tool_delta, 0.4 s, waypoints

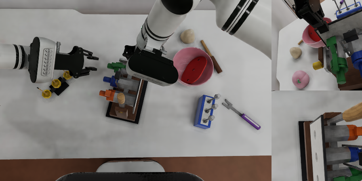R 15 564 240, -20 98 5, -95 -20 23, 0. L -116 614 257, 71 66 22, -20 50 -84, 26. Camera 782, 3 96 27, 100 -3 0

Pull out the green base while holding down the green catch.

R500502512500500499500 L508500516500500500499
